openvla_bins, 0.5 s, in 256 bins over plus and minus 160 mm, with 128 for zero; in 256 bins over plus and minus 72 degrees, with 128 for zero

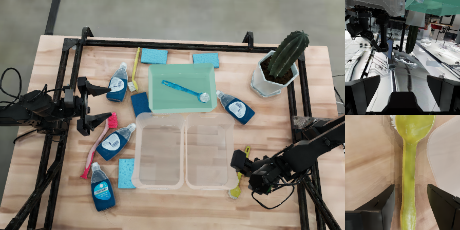R 245 199 897, -40 31 86, -85 -47 -23, 33. L -195 -37 777, 99 -16 -3, -13 -89 44, 80. Camera 939, 0 -30 -95

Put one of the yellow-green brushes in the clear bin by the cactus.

127 129 131 128 129 128 0 128 128 128 128 128 128 255
